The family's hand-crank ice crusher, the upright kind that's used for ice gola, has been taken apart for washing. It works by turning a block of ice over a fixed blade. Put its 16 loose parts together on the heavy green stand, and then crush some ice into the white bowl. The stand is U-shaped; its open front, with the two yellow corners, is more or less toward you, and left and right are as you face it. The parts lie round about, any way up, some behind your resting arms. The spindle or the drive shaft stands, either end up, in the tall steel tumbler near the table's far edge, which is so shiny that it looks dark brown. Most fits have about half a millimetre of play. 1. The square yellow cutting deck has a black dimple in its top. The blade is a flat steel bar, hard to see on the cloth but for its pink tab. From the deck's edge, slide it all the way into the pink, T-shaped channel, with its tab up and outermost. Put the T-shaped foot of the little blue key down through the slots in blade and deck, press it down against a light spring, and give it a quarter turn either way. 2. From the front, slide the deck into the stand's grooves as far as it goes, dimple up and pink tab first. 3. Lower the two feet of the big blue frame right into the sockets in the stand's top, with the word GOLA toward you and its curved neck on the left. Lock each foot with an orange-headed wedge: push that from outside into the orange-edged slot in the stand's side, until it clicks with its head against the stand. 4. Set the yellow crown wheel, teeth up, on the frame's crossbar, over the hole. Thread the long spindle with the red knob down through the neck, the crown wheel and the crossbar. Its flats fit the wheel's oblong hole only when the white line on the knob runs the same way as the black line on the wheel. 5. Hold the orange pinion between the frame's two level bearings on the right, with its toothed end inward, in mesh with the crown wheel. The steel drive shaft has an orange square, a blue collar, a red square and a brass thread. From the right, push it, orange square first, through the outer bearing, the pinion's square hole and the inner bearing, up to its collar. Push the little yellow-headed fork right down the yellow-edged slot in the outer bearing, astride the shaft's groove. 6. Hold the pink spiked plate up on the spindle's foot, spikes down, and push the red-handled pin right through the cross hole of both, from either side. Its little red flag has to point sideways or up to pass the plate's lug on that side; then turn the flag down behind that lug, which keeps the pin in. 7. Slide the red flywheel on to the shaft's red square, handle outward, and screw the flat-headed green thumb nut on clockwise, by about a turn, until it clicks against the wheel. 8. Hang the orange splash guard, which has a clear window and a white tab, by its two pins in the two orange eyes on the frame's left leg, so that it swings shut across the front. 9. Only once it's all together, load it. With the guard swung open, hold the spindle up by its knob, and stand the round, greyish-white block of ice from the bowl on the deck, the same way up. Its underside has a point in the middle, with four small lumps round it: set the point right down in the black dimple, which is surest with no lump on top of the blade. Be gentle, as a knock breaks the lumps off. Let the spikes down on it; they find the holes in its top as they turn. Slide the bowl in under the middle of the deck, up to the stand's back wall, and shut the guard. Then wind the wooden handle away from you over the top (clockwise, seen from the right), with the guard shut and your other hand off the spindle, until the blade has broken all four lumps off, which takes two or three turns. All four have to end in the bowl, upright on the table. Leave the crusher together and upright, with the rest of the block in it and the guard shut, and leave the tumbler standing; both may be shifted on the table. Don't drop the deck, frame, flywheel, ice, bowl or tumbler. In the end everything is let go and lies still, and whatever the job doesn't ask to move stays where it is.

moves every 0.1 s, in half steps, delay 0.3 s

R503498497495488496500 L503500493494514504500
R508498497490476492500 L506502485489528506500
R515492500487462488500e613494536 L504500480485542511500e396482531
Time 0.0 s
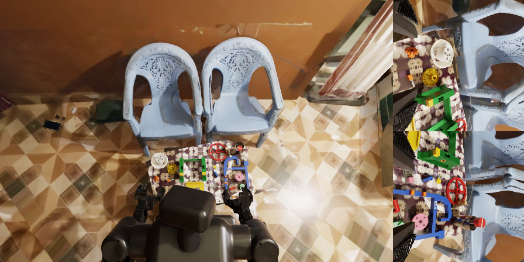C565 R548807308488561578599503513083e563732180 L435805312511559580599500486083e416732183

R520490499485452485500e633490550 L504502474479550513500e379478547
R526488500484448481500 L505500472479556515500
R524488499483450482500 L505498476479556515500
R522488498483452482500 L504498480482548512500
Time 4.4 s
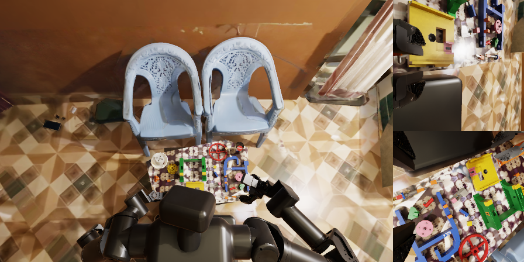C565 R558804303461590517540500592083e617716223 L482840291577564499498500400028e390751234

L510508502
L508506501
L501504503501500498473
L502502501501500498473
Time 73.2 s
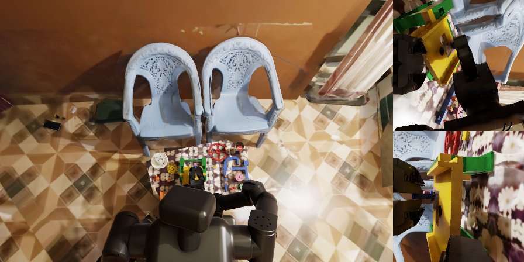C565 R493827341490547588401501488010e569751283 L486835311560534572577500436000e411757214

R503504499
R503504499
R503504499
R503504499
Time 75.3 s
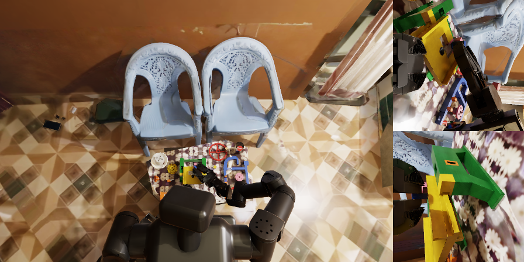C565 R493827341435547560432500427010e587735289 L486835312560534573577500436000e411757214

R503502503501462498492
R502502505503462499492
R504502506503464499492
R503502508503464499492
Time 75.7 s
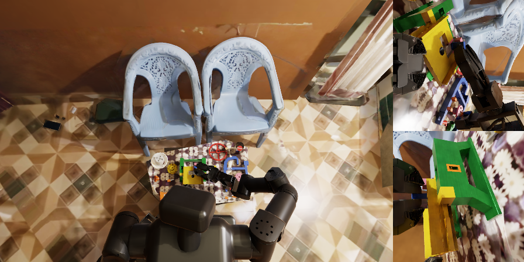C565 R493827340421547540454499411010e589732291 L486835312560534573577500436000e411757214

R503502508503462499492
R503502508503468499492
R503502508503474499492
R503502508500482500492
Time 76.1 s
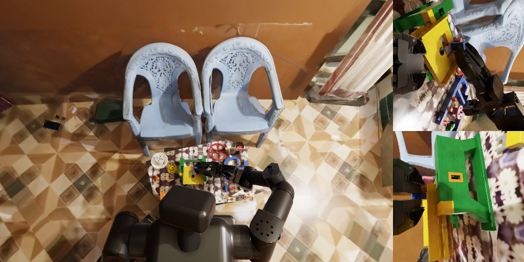C565 R493827339413546517480499402010e585732293 L486835312560534573577500436000e411757214

R503502508500488500492
R501502507
R501502507
R500502504
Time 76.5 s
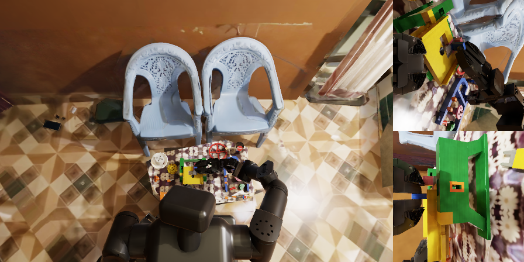C565 R493827340411546501498499400010e579735295 L486835312560534573577500436000e411757214

R500502504
R500502504
R500502504
R500502504
R500502504
R501502507
R501502509
R500502511
R502500512
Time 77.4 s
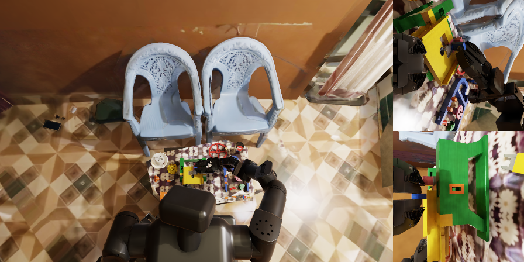C565 R493827340411546500500499400010e577735295 L486835312560534573577500436000e411757214

R502500512
R500502511
R502502512
R502500512
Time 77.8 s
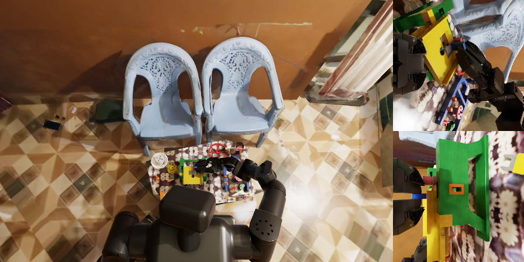C565 R493827340411546499501499400010e577736295 L486835312560534573577500436000e411757214

R500500511
R500502511
R502502512
R501500509
R501500509
R501502509
R501502509
R501500509
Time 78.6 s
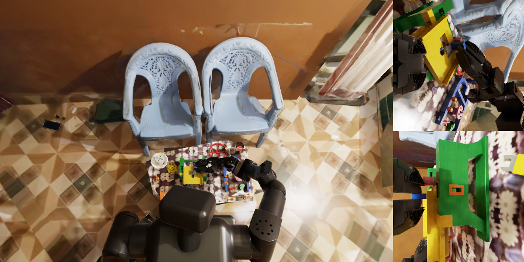C565 R493827340411546499500499400010e577736295 L486835312560534573577500436000e411757214

R501500509
R501502509
R503500510500504500491
R503498510
R503498510
R502498512
R504498512
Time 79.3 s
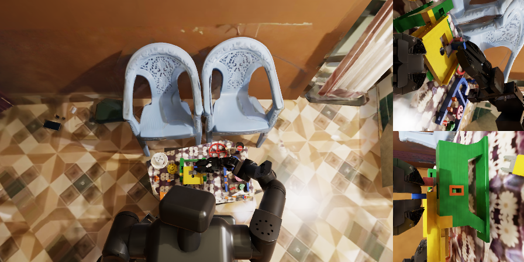C565 R493827340411546500500499400010e577736295 L486835312560534573577500436000e411757214

R504498512
R503500510
R503500510
R503500508
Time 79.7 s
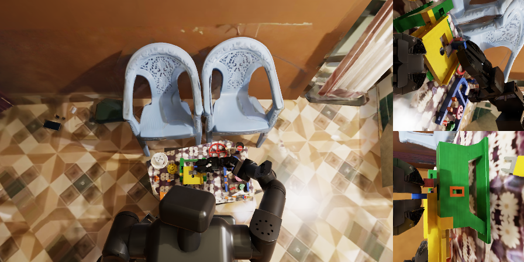C565 R493827341411546500499499400010e577736295 L486835312560534573577500436000e411757214

R503500508
R503500508
R504500506
R504500506
R502500505
R502500505
R504500506
R504500506
R504500506
R504500506
R504500506
R502500505
R503500503
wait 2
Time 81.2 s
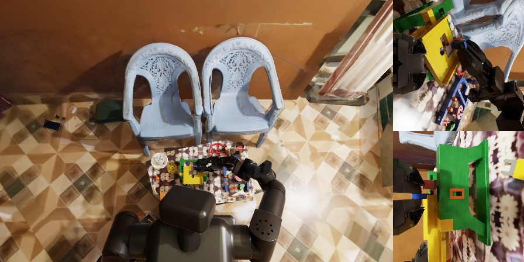C565 R493827342411546501499499400010e577736295 L486835312560534573577500436000e411757214

R502500501
R501500498
R502500496
R500500494
R500500496
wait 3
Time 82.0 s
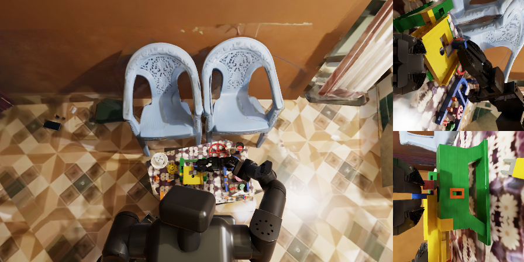C565 R493827342411546502498499400010e577735295 L486835312560534573577500436000e411757214

R500500496
R500500494
R500500494
R500500494
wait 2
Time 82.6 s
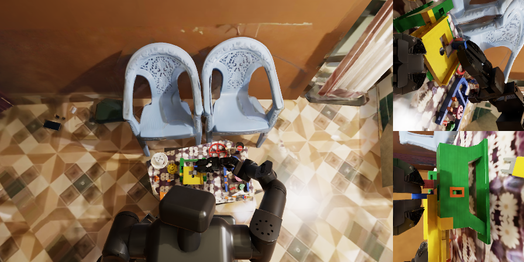C565 R493827341411546501498499400010e578735295 L486835312560534572577500436000e411757214

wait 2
R500500500500500500514
R500500500500502500512
R500500500500502500510
hold
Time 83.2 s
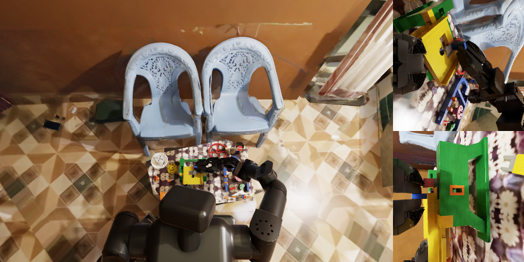C565 R493827341411546501498499400010e578735295 L486835312560534572577500436000e411757214

R498498504
R498498504
R498498504
R516486502
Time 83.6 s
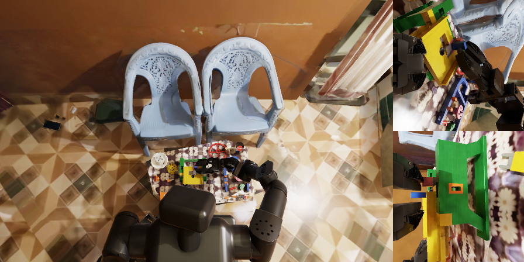C565 R494827340411546501498499400021e579734295 L486835312560534572577500436000e411757214

R536474502
R550466503
R548464500
R535470499
R523478501
R509488499
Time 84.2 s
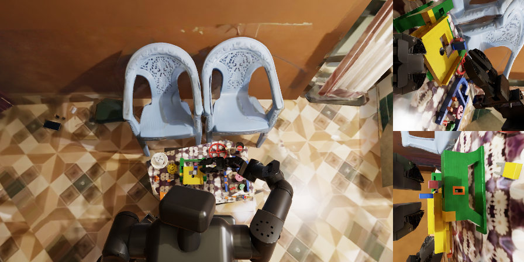C565 R501823340411546502497499400021e585731295 L486835312560534572577500436000e411757214

R502494501
R498496499
hold
hold
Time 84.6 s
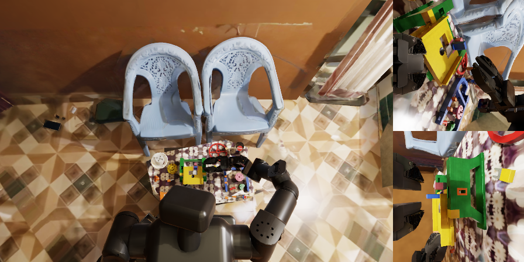C565 R506820340411546502497499400021e589727294 L486835312560534572577500436000e411757214

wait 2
L500500504
L500500511
L499500513
L499500517
L499500519
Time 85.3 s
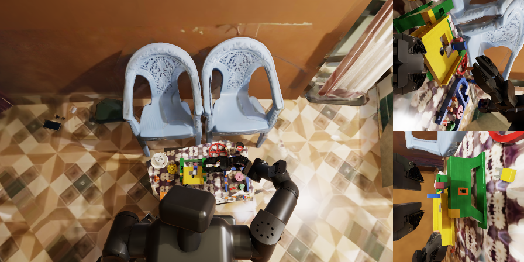C565 R506819340411546502497499400021e589727294 L486835312560534572577500436000e411757214

L499498519
L499498517
L501498520
L501498520
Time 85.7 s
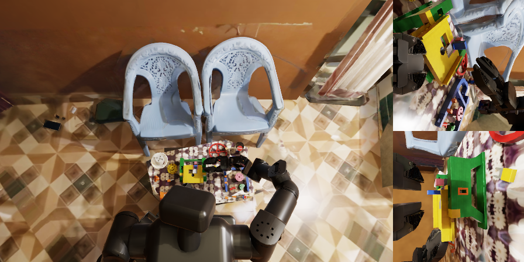C565 R506819340411546502497499400021e589727294 L486835314561534572576500436000e411757216

L501496520
L501498520
L499496517
L501496518
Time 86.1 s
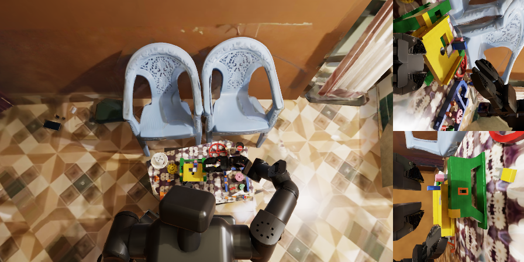C565 R506819340411546502497499400021e589727294 L486835316560534572576500436000e412758217

L501498518
L501496520
L501498518e495502513
L501498520e494502515
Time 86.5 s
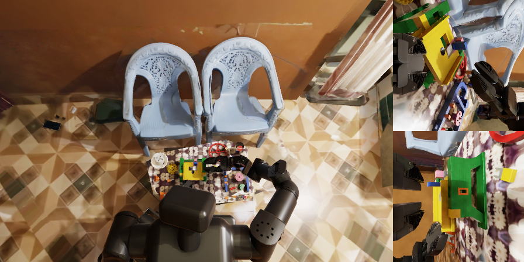C565 R506819340411546502497499400021e589727294 L486835319560534572577500436000e412759218

L498498514
L497500514
L498500516
L498500516497500501500
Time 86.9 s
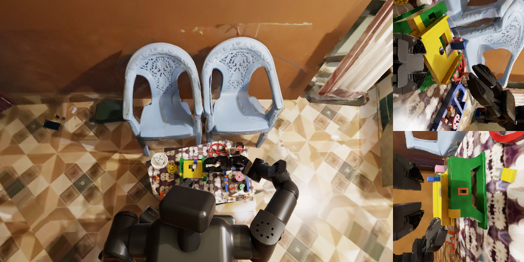C565 R506819340411546502497499400021e589727294 L486835322560533572577500436000e412759221

L498500514
L498496514
L496498516
L496498516
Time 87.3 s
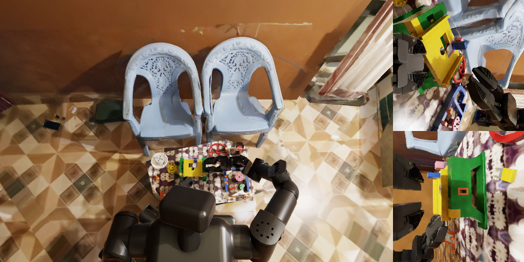C565 R506819340411546502497499400021e589727294 L486835324560535572577500436000e412760222

L496498516
L498500514
L497500514
L500500500500500500500
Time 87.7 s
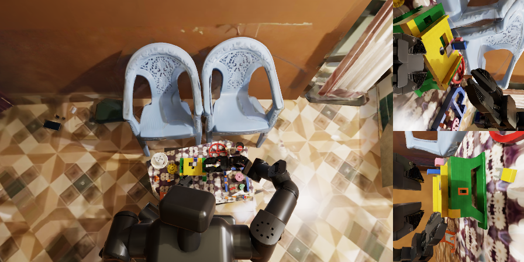C565 R506819340411546502497499400021e589727294 L486835326561535572577499436000e412760223

L500500500
L500500500
hold
R525512502500498485500 L495496487
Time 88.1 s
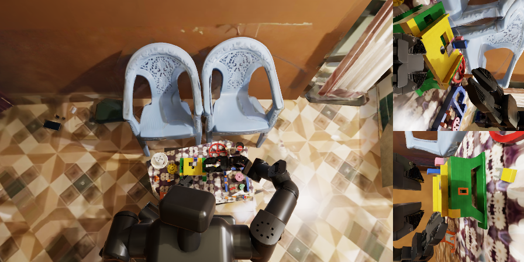C565 R506819340411546502497499400021e589726294 L486835326561535571576499435000e411760223

R550524503500498468500 L491494475
R582534510502498449506 L486494462
R595538507499498439506 L484494461
R601536507501498435508 L487496469
R602538505501496435505 L492498477
R602540505499496435507 L494498489
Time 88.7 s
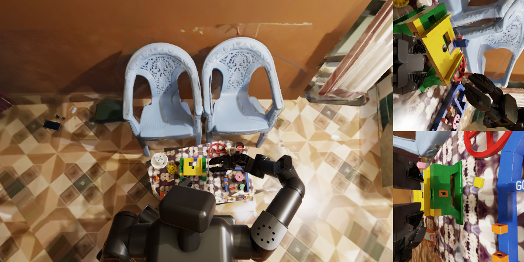C565 R518826341427568501498500400023e593716297 L485834321561535571576499435000e410758220

R601540507500496433505 L495498496
R591534505500496442506e457486530 L497500501
R578530504501498451500e460502524 L498500499
R556524501501500466500
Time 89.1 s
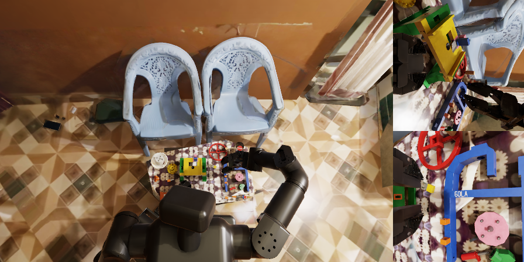C565 R539834343466594500500500400031e590704303 L483833317561535571576499435000e408757217

R537518500499498476500
R524510499499500487500
R510504497
R505502498
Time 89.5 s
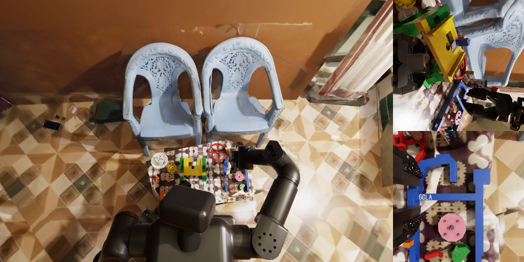C565 R554840344498600500501500400035e583703308 L483833317561535571576499435000e408757217

R503502497
R505502498
R505502498
R504502500
R503502499
R503502499
R503502497
R503502497
R503502499
R504502500
R504502500
R503502499
R503502497
R503502497
R503502497
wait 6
